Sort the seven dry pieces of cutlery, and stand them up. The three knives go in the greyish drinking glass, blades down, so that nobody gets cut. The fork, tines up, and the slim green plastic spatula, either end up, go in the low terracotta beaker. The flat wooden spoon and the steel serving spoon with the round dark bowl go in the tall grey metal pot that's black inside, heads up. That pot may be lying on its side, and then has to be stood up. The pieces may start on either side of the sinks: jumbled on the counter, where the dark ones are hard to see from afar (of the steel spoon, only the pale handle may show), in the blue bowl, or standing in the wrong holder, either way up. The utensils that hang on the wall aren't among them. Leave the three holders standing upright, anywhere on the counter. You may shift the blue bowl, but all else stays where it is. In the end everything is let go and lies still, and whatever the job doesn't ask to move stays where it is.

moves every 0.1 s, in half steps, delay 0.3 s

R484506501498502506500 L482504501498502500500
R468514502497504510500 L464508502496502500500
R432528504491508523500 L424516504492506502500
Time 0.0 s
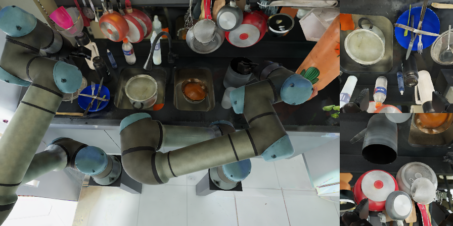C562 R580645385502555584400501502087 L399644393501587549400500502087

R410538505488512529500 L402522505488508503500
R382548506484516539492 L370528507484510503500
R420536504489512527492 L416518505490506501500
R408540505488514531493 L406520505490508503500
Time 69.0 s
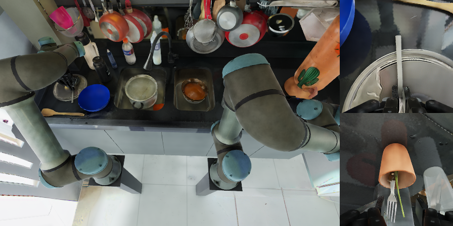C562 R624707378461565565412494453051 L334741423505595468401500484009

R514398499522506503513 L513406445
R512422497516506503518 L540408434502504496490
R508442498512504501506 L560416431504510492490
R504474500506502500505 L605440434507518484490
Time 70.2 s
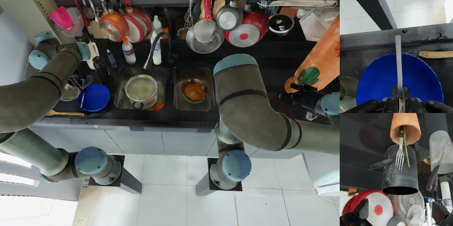C562 R628681378463550578410500457087 L376710397519595476403522511009

L660482487521532477490
L660482491521532477490
L660482491523532477490
L662482495523532477490
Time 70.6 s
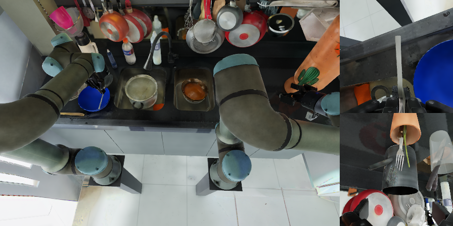C562 R628681378463550578410500457087 L405707393529594482412534532009

L660482495523530477490
L660480499523530479490
L658478501525528481490
L659476505525528483490
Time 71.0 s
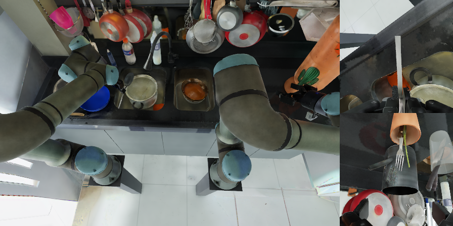C562 R628681378463550578410500457087 L434704392540591489426540554009

L659476507523526483490
L659472511523526485490
L657468517523524485490
L655464522523522487490
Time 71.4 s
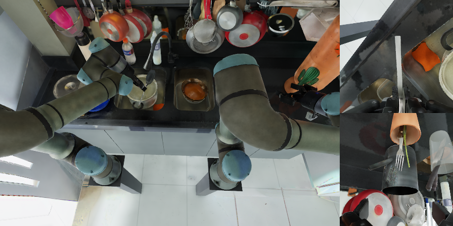C562 R628681378463550578410500457087 L463699392550587495442538572009

L654462524521520487490
L654458528521518489490
L652456532521518489490
L650454536521516489490
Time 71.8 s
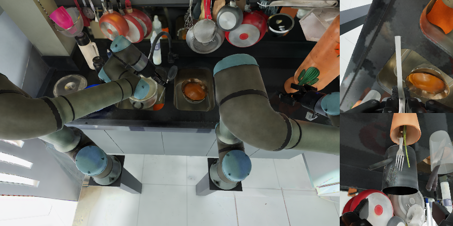C562 R628681378463550578410500457087 L492693396557582499457531585009

L648452540519516489490
L649454542518514491490
L649456544518514493491
L649462546518514493491
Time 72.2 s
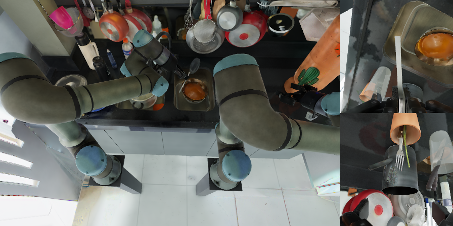C562 R628681378463550578410500457087 L519685401563577503469522593009

L649464550518512493491
L649472552516512493491
L651476554516510493491
L649484556514510495491
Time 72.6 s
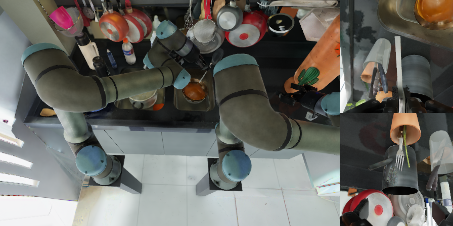C562 R628681378463550578410500457087 L546677410567574506478512597009

L649488558512508495491
L646496560510508495491
L642502560510506495491
L623508555508504498491
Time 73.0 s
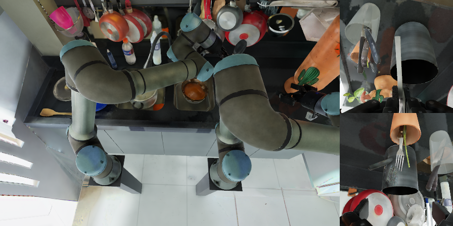C562 R628681378463550578410500457087 L574672420571570508485504599009

L609510548506504500491
L576510534
L555508523502502500491
L525508511
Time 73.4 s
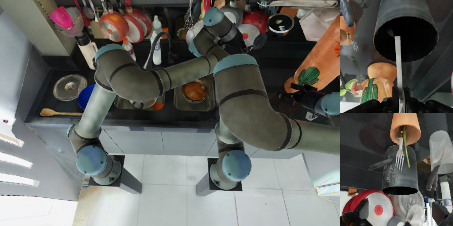C562 R628681378463550578410500457087 L598672430573568510488499599009

L512504505
L500504500
hold
hold
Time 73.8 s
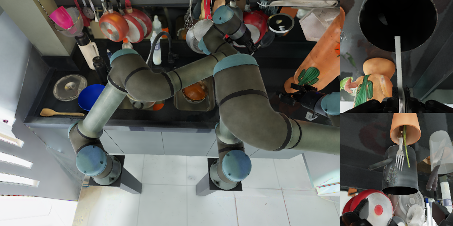C562 R628681378463550578410500457087 L607673434573567510489498599009

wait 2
L494516500500500506491
L486530499501500512491
L480556499499502518491
L478566497497502518491
L486574499499502510491
L492586500
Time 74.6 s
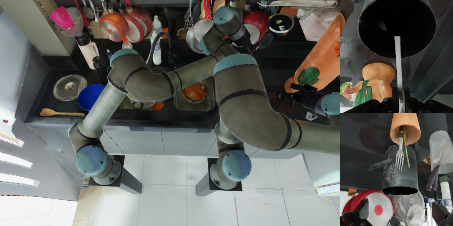C562 R628681378463550578410500457087 L605677435570571510489497599009

L498588502
L498586502
L498582502
L500578500
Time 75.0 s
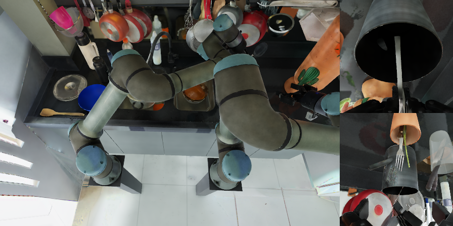C562 R628681378463550578410500457087 L603690434566575509490497599009

L500560500
L500546500
L500532500
L498528500
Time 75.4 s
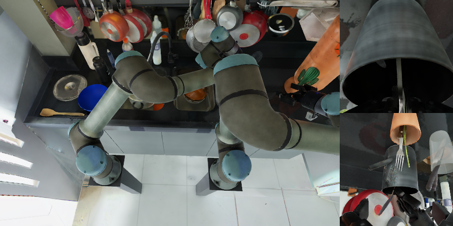C562 R628681378463550578410500457087 L603704434566575509490497599009

L498516500500500502514
L500508500500500502510
L500504500500500502510
hold
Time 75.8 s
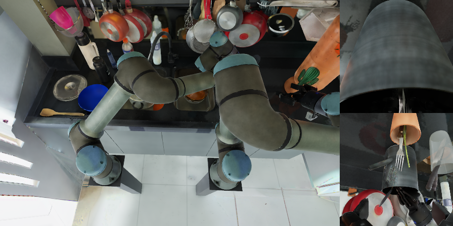C562 R628681378463550578410500457087 L603710434566575509490497599009

hold
hold
hold
hold
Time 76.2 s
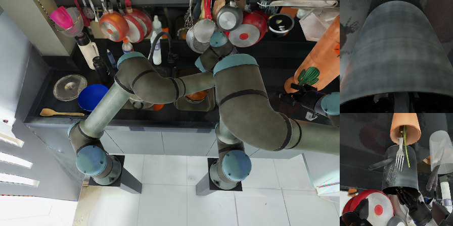C562 R628681378463550578410500457087 L603710434565575509490497599018

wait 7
L492480498
L482462499
L468426496
L458404496
L427412480492490498500
L400434467484482499500
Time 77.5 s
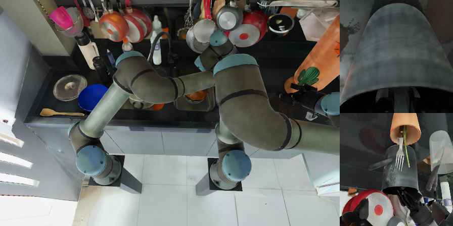C562 R628681378463550578410500457087 L601708434565576508491497600018

L371468449474470501500
L363484443472466502500
L354500436470462504500
L352500438470462502500
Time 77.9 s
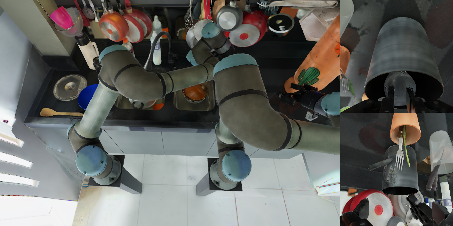C562 R628681378463550578410500457087 L587695429564577508483504599018

L352502438470462504500
L352502440470460502500
L353502442470460504500
L351504444470460502500
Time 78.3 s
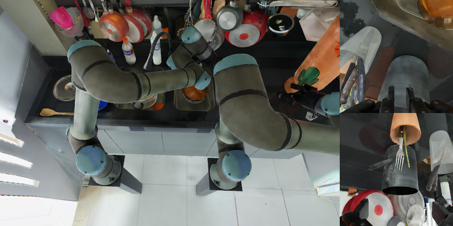C562 R628681378463550578410500457087 L561696418560580507461521590018

L351506446472460504505
L349508448472460504505
L347508454472460504505
L347510456472460504500
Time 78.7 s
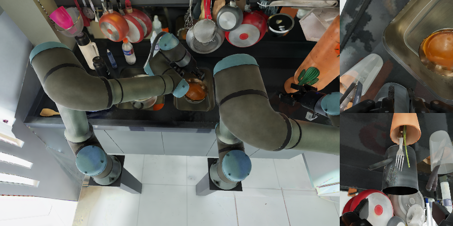C562 R628681378463550578410500457087 L534698407556583506440536572019

L345510458474458503500
L346512460474458503500
L344512467474458503500
L344512471474458505500
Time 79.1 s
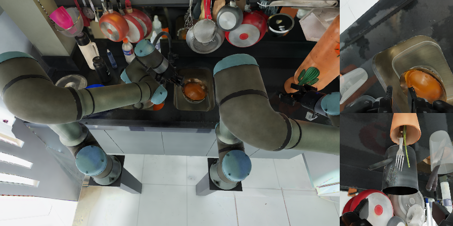C562 R628681378463550578410500457087 L506701398552585505424544547024

L342512475476458505500
L342512477476458505500
L343512479476458503500
L343512481476456505500
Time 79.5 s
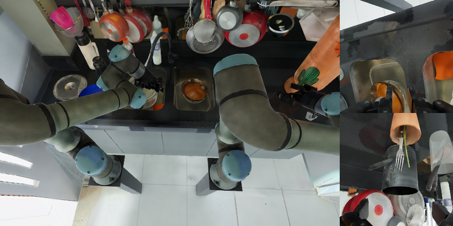C562 R628681378463550578410500457087 L477704392548588504413547518024

L341512485478456505505
L341512485478456505505
L341510487478456505506
L341512487478456505500
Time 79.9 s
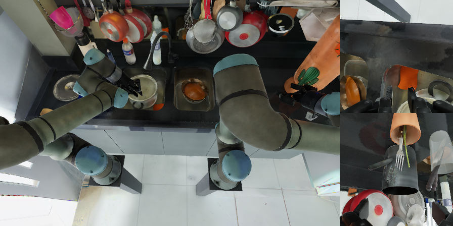C562 R628681378463550578410500457087 L449706388544590503411544487024

L341510493480456507500
L341510493480456507500
L341512493482456507500
L341514493482454507500
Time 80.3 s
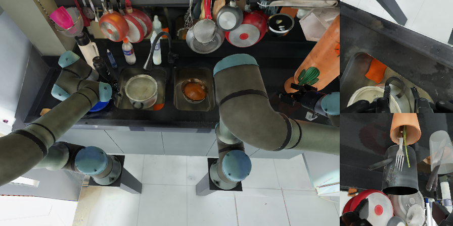C562 R628681378463550578410500457087 L419709385540592502418536457030

L339518493482454507500
L339518495482454507500
L339522493482454507500
L341524495484454507500
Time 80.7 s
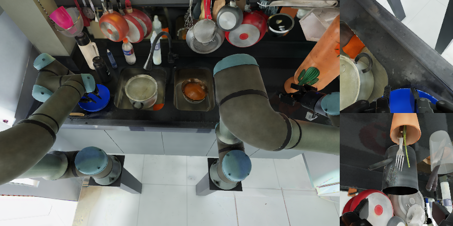C562 R628681378463550578410500457087 L391712383535594501432526431030

L343530493484454507500
L343532495484454509500
L349536494484454509505
L356536496486456509505
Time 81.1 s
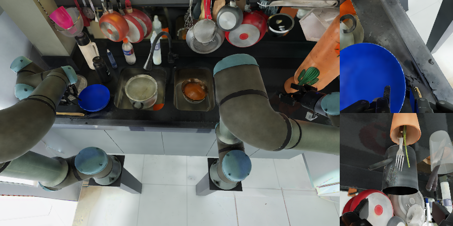C562 R628681378463550578410500457087 L362716382531595500454515412030

L380536497490464507505
L398532498492470504500
L430522498494478504500
L448514499496484502500
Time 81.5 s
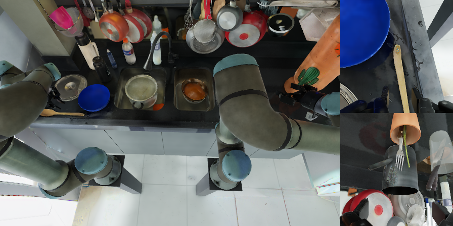C562 R628681378463550578410500457087 L335723381526596499480504402035

L476504501498492502500
L488500503
L498498502
hold
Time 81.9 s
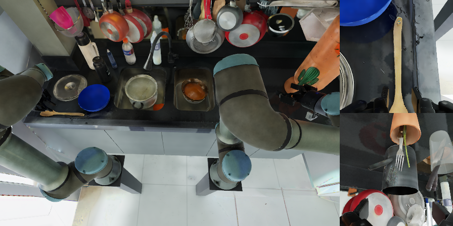C562 R628681378463550578410500457087 L323728380524597498493500400035

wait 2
L500518502
L502538502
L506562500500500500493
L508568500500500500493
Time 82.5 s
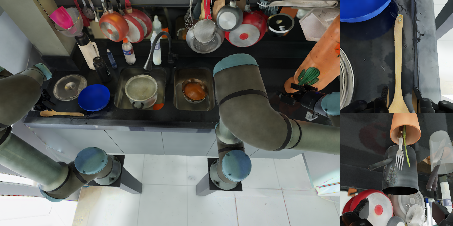C562 R628681378463550578410500457087 L322728381524597498494500400035

L508558500500500500493
L506542500
L506526498
L506524498
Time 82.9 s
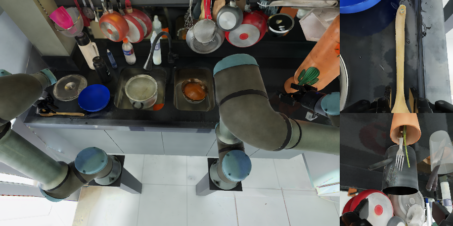C562 R628681378463550578410500457087 L323738381524597499494500400028

L504514498500500498472
L502508500500500498471
L502502500500500500473
L500502498498500500484
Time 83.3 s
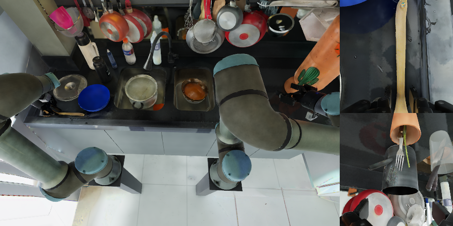C562 R628681378463550578410500457087 L323743381524597499494500400027

L500502498498500500485
L502500498498500500485
hold
hold
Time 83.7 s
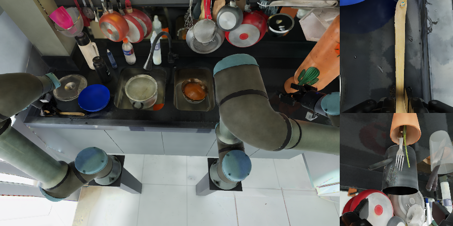C562 R628681378463550578410500457087 L323743381524597499494500400015

hold
hold
hold
hold
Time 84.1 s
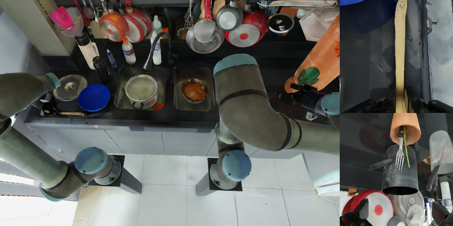C562 R628681378463550578410500457087 L323743381524597498494500400015

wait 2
L502482498
L502462496
L502434498
L502418498
L510400499
L518392501502502500490
L567406508506514496490
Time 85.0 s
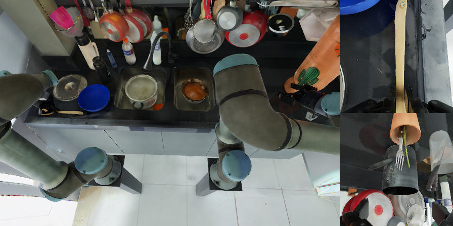C562 R628681378463550578410500457087 L324736380524597498494499400015

L611428512510524493490
L651452514511534489490
L657460511511534489490
L663466511513538489490
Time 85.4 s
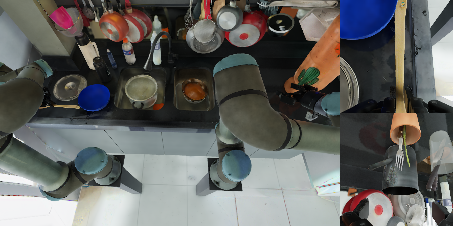C562 R628681378463550578410500457087 L331719381525597499489501401015

L663464511515540489490
L663464511517544489490
L661462511517544489490
L663462509519544489490
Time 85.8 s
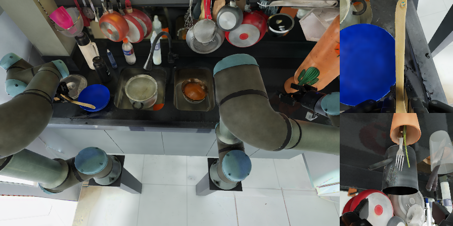C562 R628681378463550578410500457087 L360712383531595500468510406015

L661462511519544489490
L661462511521546489490
L661462511521546489490
L663462509525546487490
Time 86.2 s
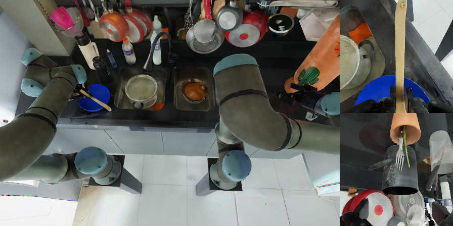C562 R628681378463550578410500457087 L389705385538592501444524420015

L663462509525546487490
L661460509527546488490
L661460511527546488490
L661460513529546488490
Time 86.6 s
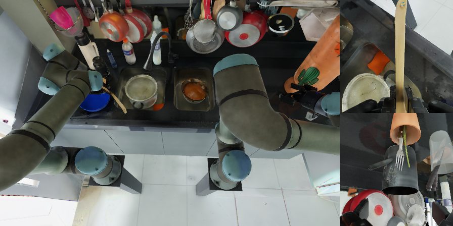C562 R628681378463550578410500457087 L419698387545589502427539444015

L659460515529546488490
L659458517531544488490
L659456519531544488490
L660456523533544488490
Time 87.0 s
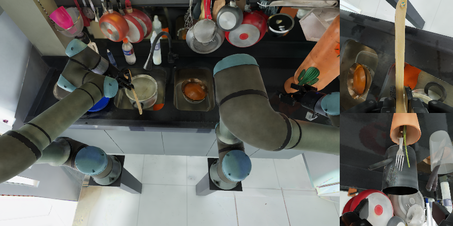C562 R628681378463550578410500457087 L448691390553585503418552475015

L660456525536546490490
L658456527537546488490
L658454529537544488490
L656452533539544488490
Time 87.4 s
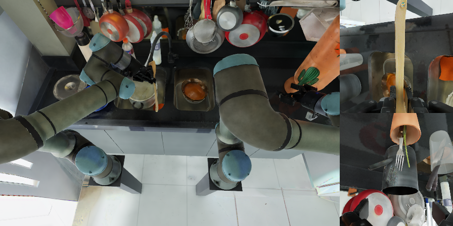C562 R628681378463550578410500457087 L477683393560580505420559510014

L656452533541542490490
L654452538543542490490
L654454538541542490490
L655456542541540490490
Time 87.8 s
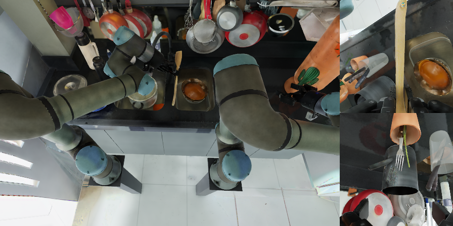C562 R628681378463550578410500457087 L506675399567574506432558545014

L655458542541538490490
L655462546540532490490
L653466546538530492490
L655472548534526494490
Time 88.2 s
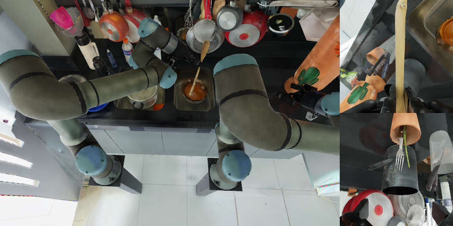C562 R628681378463550578410500457087 L534667406573568506452545575014

L655474550532524494490
L655480552528520494490
L653486552526520495490
L651492554522516497490
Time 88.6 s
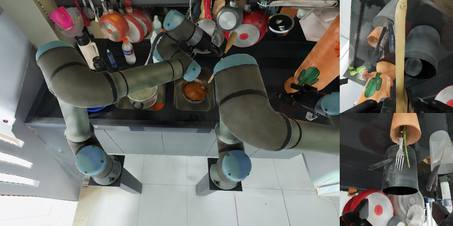C562 R628681378463550578410500457087 L562661415578562508469528591014

L649496554518514497490
L633500549512508497490
L617502544510506497490
L582502532506504500490
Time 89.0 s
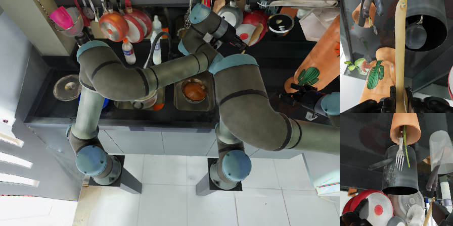C562 R628681378463550578410500457087 L590658425581558508481514597014

L557502523
L525504509
L512502503
hold
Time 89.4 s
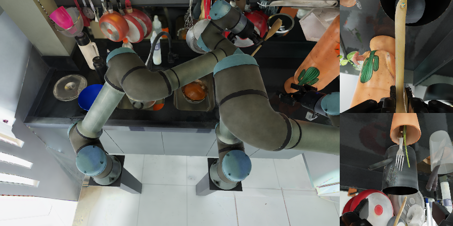C562 R628681378463550578410500457087 L609658432582557508484508598014

hold
hold
hold
L496522500498500498490
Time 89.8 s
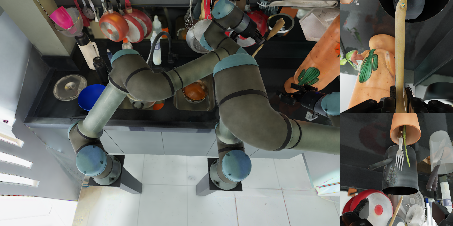C562 R628681378463550578410500457087 L612658433582557508485508598014

L494540502494500498490
L488570501494500498490
L486582499
L486598495
L486592495
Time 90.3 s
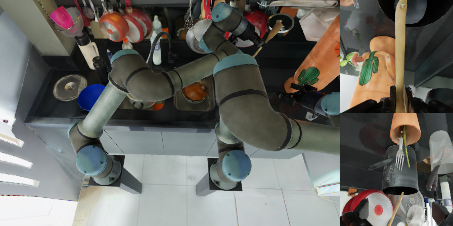C562 R628681378463550578410500457087 L611663433582557507485510598014

L486592495
L484596495
L486594495
L486594495
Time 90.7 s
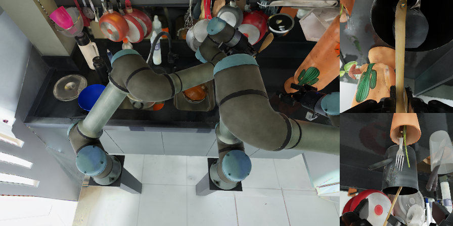C562 R628681378463550578410500457087 L609679432582556506485511598014

L490576497
L492564498
L496546500
L498540502
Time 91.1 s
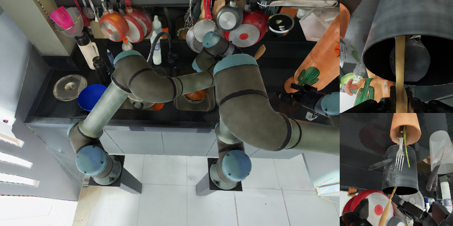C562 R628681378463550578410500457087 L607696431582556506485511598014

L498522502500500500514
L498510502500500500514
L498500500500500500514
L498500500500500500507
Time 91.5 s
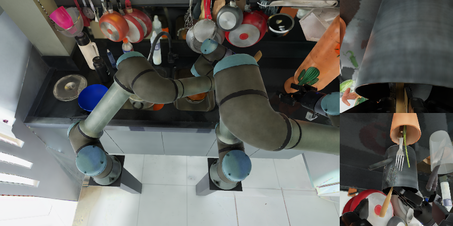C562 R628681378463550578410500457087 L606704430582557506485511598014

hold
hold
hold
hold
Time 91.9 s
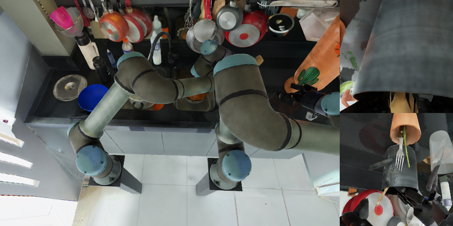C562 R628681378463550578410500457087 L606705430582557506485511598028

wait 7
L484488499
L470478498
L442460497
L428450496
L401438487500500500516
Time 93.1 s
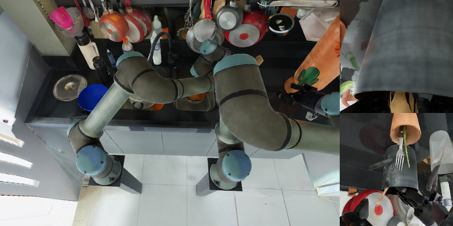C562 R628681378463550578410500457087 L604704430582557506485511598028

L391436478500500500516
L378436471500500500537
L376438469500500500524
L390448472500500500535
